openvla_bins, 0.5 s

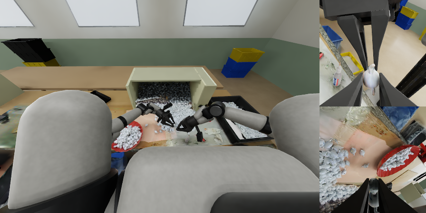R 115 138 552, -62 52 59, -58 20 -79, 11. L 86 115 567, 71 61 -35, -62 30 -73, 19. Base. Camera 678, 0 -69 -72

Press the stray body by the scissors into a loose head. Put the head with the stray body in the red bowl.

122 120 130 129 128 129 0 129 129 126 127 128 129 0 128 128 128
